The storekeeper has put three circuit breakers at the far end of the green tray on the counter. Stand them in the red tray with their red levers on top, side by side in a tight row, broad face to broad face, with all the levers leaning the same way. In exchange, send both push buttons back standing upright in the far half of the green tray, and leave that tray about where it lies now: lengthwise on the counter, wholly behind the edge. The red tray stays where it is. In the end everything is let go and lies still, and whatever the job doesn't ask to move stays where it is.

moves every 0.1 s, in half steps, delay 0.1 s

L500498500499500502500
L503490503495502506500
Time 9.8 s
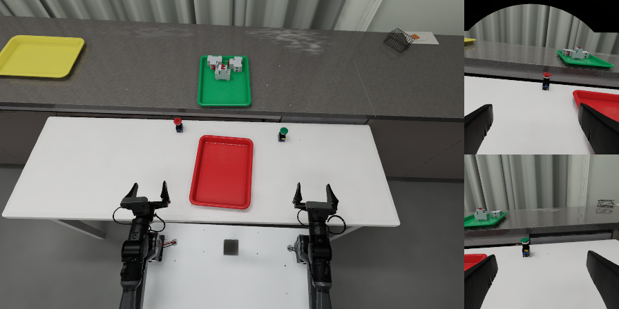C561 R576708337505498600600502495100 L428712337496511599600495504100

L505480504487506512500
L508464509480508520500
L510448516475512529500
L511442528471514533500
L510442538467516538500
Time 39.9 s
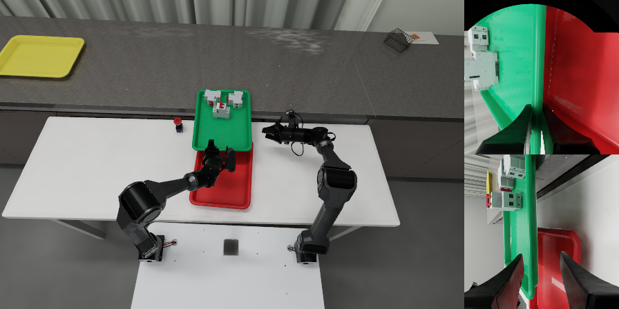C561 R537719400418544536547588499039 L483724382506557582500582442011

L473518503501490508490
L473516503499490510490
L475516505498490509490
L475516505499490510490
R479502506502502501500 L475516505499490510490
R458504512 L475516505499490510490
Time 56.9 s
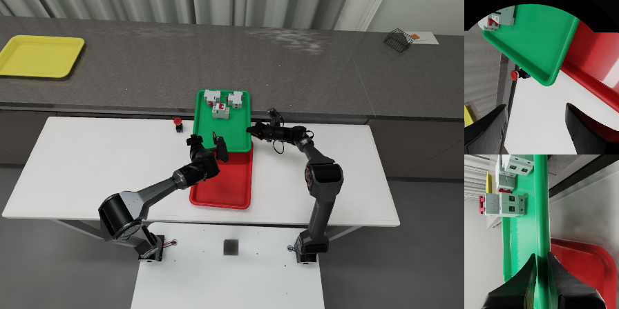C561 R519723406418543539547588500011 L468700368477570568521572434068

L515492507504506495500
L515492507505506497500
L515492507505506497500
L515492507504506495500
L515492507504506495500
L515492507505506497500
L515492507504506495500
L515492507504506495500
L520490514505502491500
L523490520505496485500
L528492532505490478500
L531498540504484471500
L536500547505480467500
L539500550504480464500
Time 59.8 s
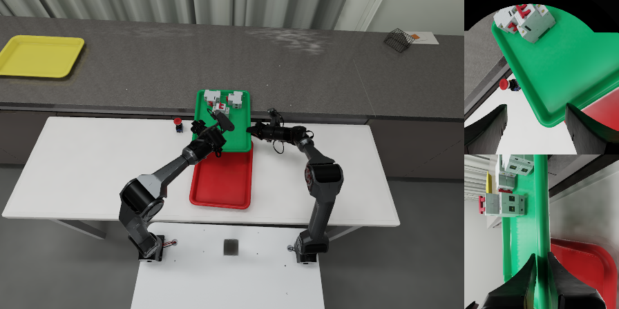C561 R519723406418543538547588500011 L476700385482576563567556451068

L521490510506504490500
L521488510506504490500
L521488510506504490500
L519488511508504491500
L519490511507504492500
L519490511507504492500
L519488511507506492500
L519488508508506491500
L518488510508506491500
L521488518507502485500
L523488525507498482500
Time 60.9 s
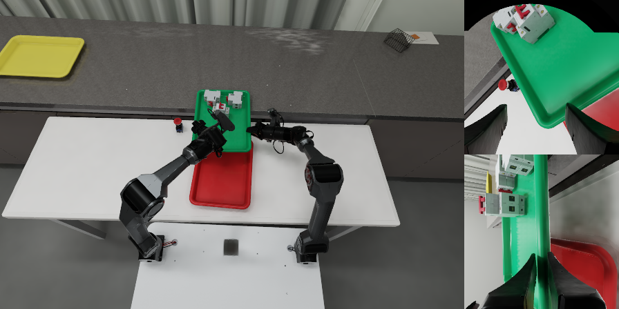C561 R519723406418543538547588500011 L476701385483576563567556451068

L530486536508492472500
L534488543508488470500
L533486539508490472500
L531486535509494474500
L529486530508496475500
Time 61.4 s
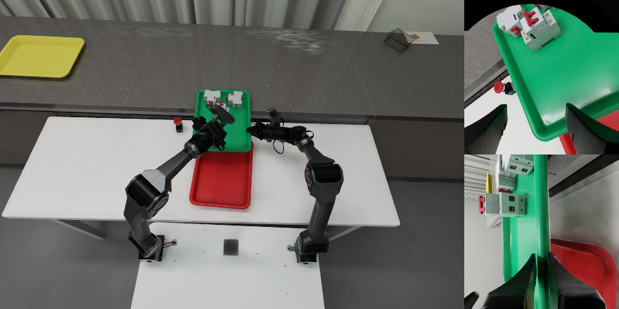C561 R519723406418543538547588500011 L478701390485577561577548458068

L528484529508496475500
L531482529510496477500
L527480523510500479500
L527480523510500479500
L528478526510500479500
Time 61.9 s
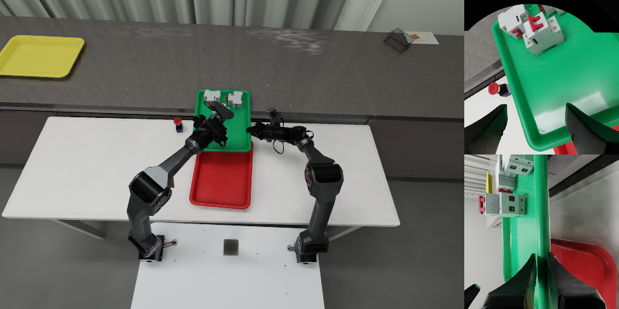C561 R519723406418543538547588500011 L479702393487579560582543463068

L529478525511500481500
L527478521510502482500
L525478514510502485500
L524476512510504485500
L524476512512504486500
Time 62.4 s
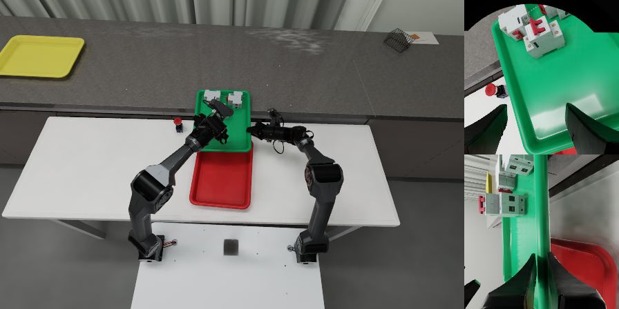C561 R519723406418543538547588500011 L480702395488579560585540465068

L524476512510504488500
L524476512510506488500
L524476512510506488500
L522476511510506488500
L522476511510506488500
L522476511510506488500
L522476511510506488500
L522478511510506488500
L519480508509504489500
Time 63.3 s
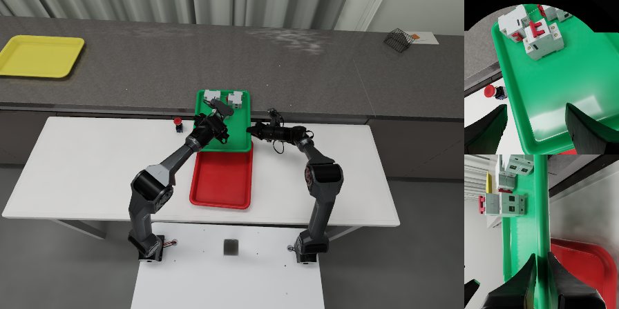C561 R519723406418543538547588500011 L481702396490578561585539465068

L512482505507502492500
L509484502505502494500
L509484502505502494500
L509484502505502494500
L509484502505502494500
L509484502505502494500
L507486501504502495500
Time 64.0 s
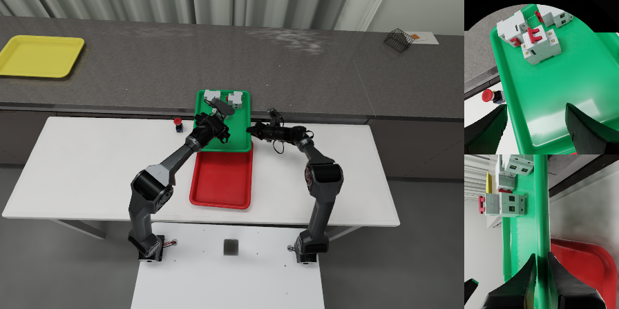C561 R519723406418543538547588500011 L482701397492577563585538464068

L504488501
L503492500
L503494500
L503494500
L502494501
L502494501
L502494501
L502496501
L502496501
L503496500
L503496500
L502496501
L504496511501496493500
L509496521503492487500
L514498539502486476500
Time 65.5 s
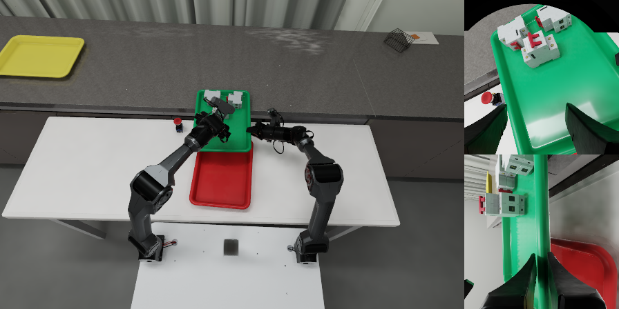C561 R519723406418543538547588500011 L483699398494577564587535466068

L518506553502482470500
L521512565502478464500
L524512568502478464500
L519510551501486472500
L518508544502490476500
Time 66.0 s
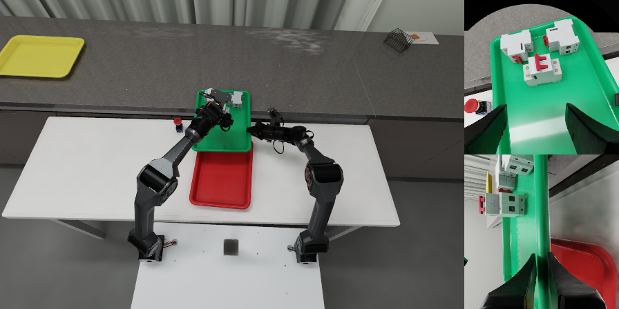C561 R519723406418543538547588500011 L486701410501576565597515481068

L517506538503492479500
L517504538504492480500
L517502536504494483500
L513500525503496487500
L513498522505498488500
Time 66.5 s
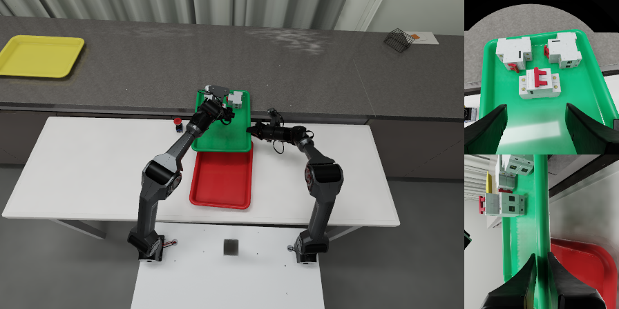C561 R519723406418543538547588500011 L487702416504575566599507486068

L511498520503498490500
L511496520503498490500
L511498520503498490500
L511498520503498490500
L510496516503498490500
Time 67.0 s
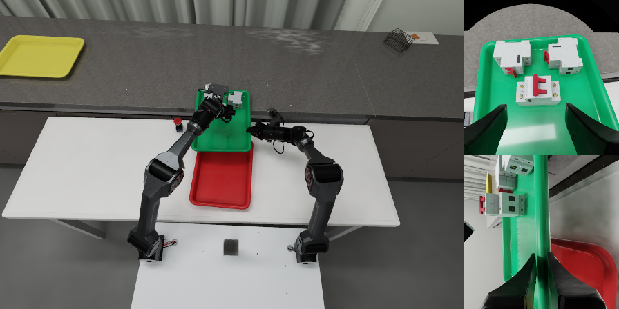C561 R519723406418543538547588500011 L488704419505575566599504488068

L511494512505500491500
L510490506504500493500
L509490505504502493500
L507492504502502494500
L509490502
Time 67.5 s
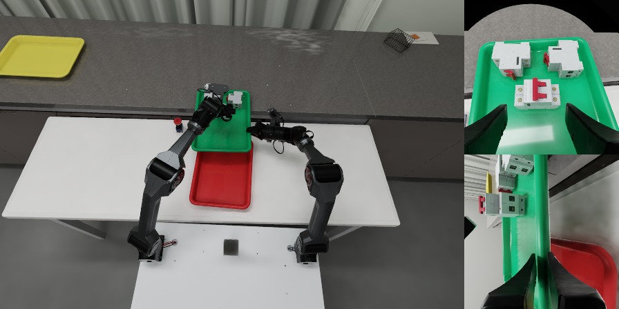C561 R519723406418543538547588500011 L488704420506575566599502489068

L509490502
L509490502
L509490502
L509490502
L507490504
L506492502
L503496503
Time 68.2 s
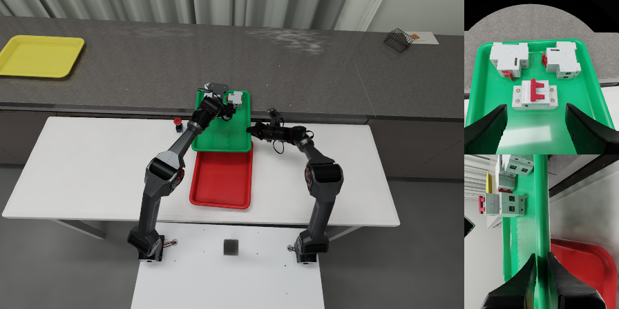C561 R519723406418543538547588500011 L489704420508574567599500489068

L502498501
hold
L501510511
L502522523502498501500
L501530533
L501532533
L499522526
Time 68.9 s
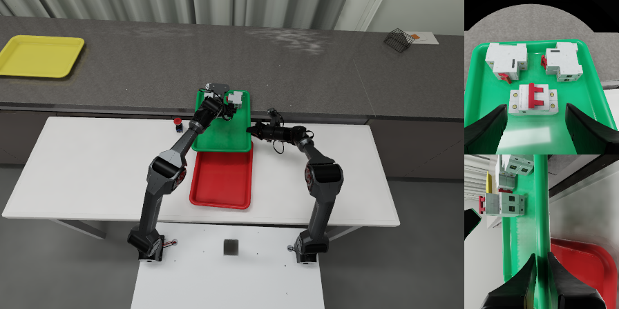C561 R519723406418543538547588500011 L490708424507574567599500489068

L497514521
L500508518
L498506517
L500504513
L501504511
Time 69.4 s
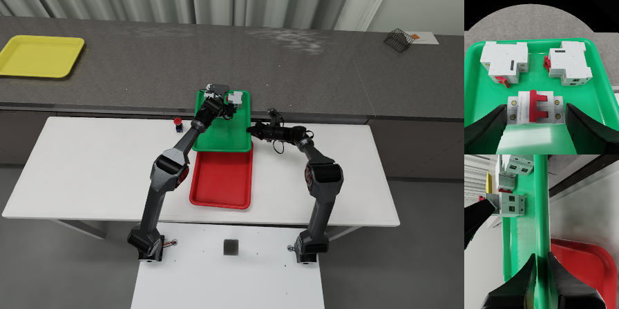C561 R519723406418543538547588500011 L489713428506574567599501490068

L501502511
L502502513
L501502511
L501498508
L499494504
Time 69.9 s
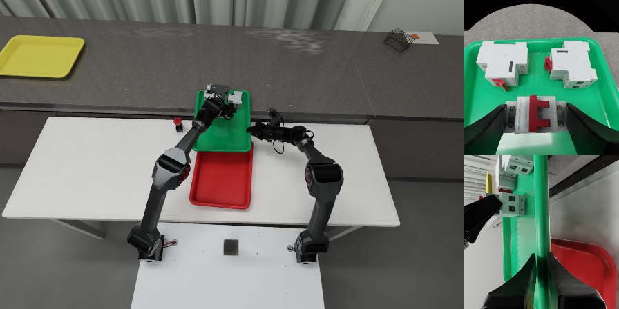C561 R519723406418543538547588500011 L490715430506574567599501490068

L500490503
L500490500
L500490500
L500492500
L500492500
L500490500
L500492500
L500492500
L500490500
L500490500
L500490500
L500492500501500498460
L500492500501500498460
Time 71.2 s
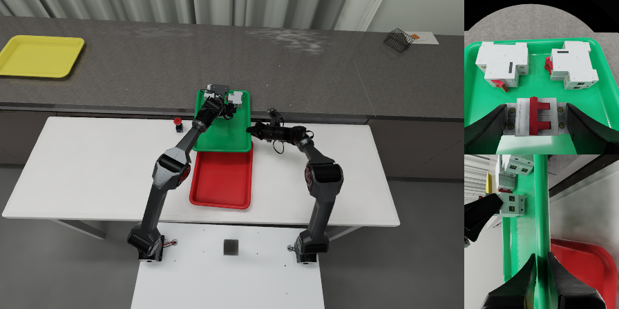C561 R519723406418543538547588500011 L490715430506574567599501490054

L500492500501500498460
L500492500503500500460
L500492500503500500460
L500492500501500498460
L500492500
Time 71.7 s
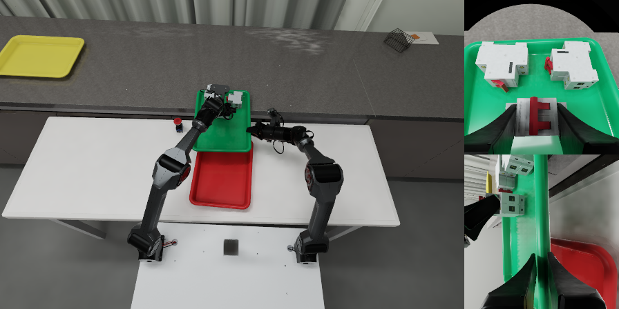C561 R519723406418543538547588500011 L489715430506574567599501490043

L500492500
L500470494504500498490
L498448490
L496430483
L495414478
L500410469503508500490
L505410460502516501490
L513424448499528507490
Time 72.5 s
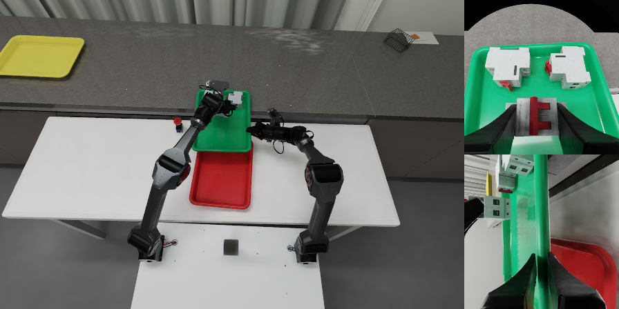C561 R519723406418543538547588500011 L489706427507576565599501487043

L520438443498536509490
L524452441498544511490
L527466438497548513490
L527476438497548513490
L527480438497548513490
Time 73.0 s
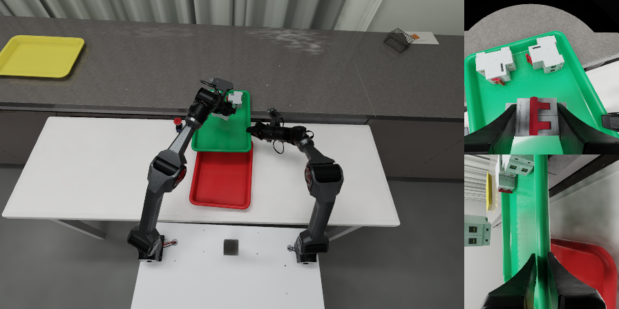C561 R519723406418543538547588500011 L492699417518579558591508460043

L528482437498550511490
L530484434498552509490
L533488428499552507490
L534490427498552506490
L537494423497552503490
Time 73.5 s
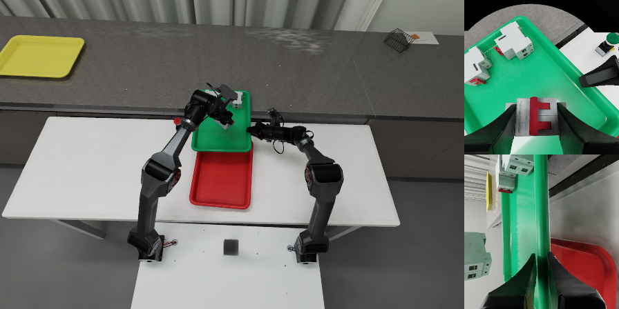C561 R519723406418543538547588500011 L495699404530583546570514430043

L539494420496552499490
L540498416495554496490
L542500412495554493490
L541504409495552490490
L540504413494548489490
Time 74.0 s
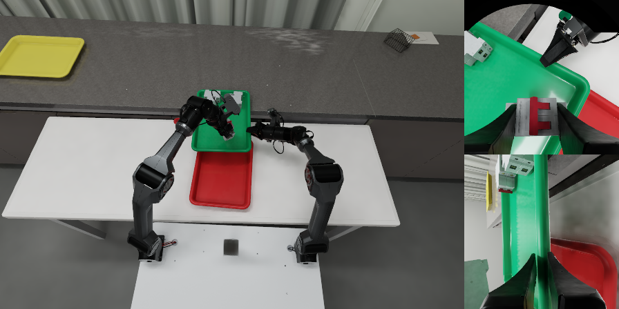C561 R519723406418543538547588500011 L498700391542585533544513411043

L537500432495538488490
L535500441495532488490
L533500444494526489490
L530502447492524488490
L530500452492520488490
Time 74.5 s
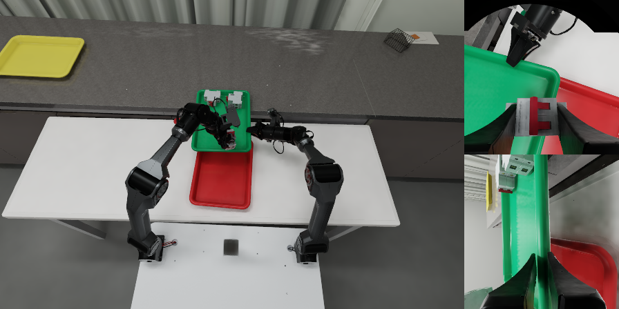C561 R519723406418543538547588500011 L501701382549584524525512404043

L529500457492518488490
L528500458492514488490
L527500460491514489490
L527500460489514488490
L527500460489514488490
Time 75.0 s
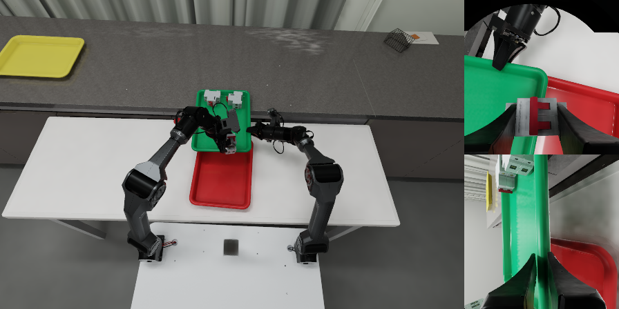C561 R519723406418543538547588500011 L502702378553583520518512402043

L526500464489512488490
L525500468489508491490
L523498473489506491490
L522498474489504491490
L522498474489504491490
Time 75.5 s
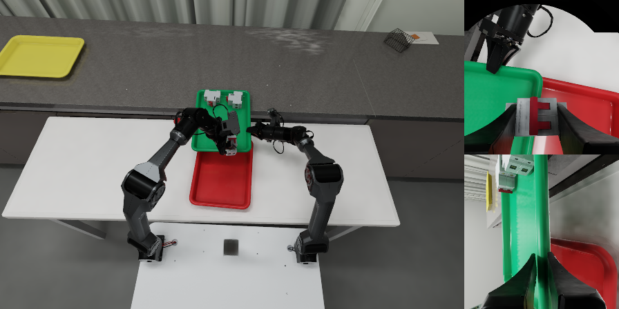C561 R519723406418543538547588500011 L502702377554582518515512402043

L522498474489504491490
L522498474489504491490
L521498476489504491490
L518498479491504492490
L513498485492502493490
L509500487493502496490
L508500488494502498490
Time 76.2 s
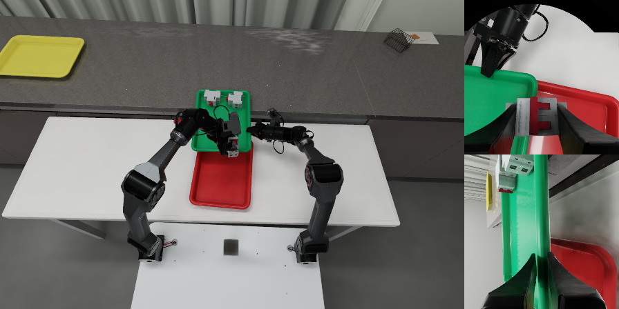C561 R519723406418543538547588500011 L504702375556581516514509401043

L508500488494502498490
L508500488494502498490
L506500490494502498490
L506500490494502498490
L506500490
L505500491
L505500491
L505500491
L505500491
L505500491
L505500494
L504500495
hold
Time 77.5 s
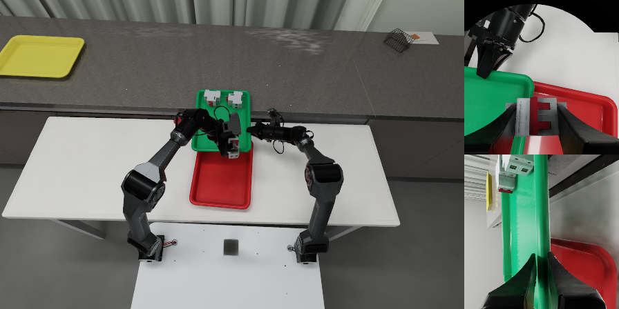C561 R519723406418543538547588500011 L504701374557581514514507401043

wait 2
L505504488500506497490
L505510475500514497490
L507518456500524494490
L507524443501532493490
L501536432502536494490
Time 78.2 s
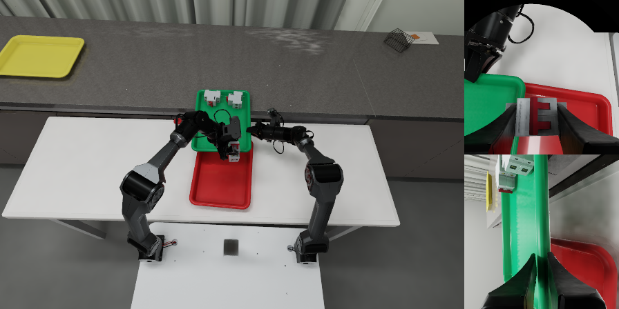C561 R519723406418543538547588500011 L505704367561579505501506400043

L496546428502540494490
L496536449503528497490
L491544455501528498490
L487548454502526501490
L487550454502526501490
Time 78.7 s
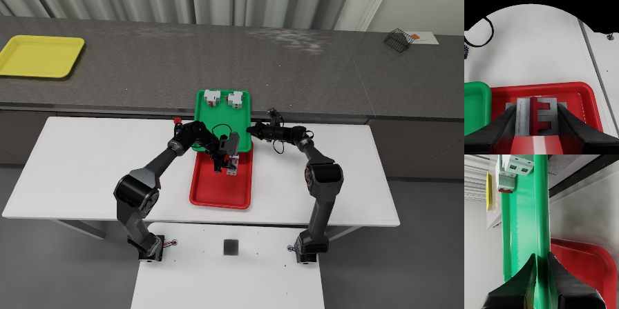C561 R519723406418543538547588500011 L504711357562578495482509402043

L486548459499524502490
L487544463497522503490
L487540465496518502490
L488534468495516503490
L491530471495512503490
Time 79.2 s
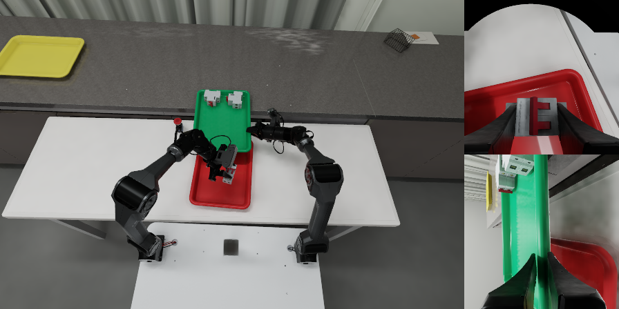C561 R519723406418543538547588500011 L501718352560579489469511406043

L491526474493510502490
L491526474493510502490
L490526475493510502490
L490526475492510503490
L490524475492510503490
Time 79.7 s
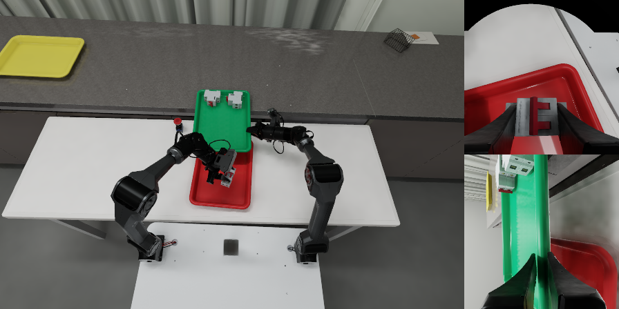C561 R519723406418543538547588500011 L500721350559580487464512407043

L493520478490508502490
L494518479490506502490
L493516481490504502490
L493516481490504502490
L494514482490504502490
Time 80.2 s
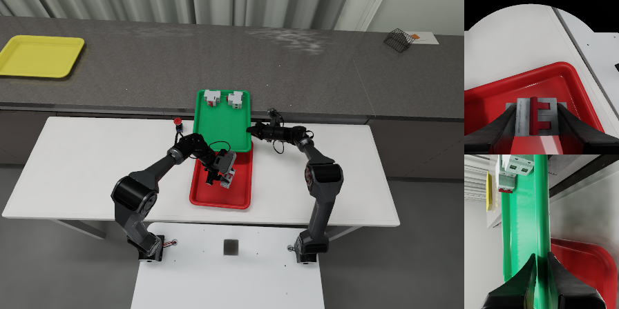C561 R519723406418543538547588500011 L499722349558580486463512408043

L494514482490504502490
L494514482490504502490
L494514482490504502490
L494514482490504502490
L494512482490504502490
L494512482490502502490
L496512483490502502490
L496512483492502501490
L496510486492502501490
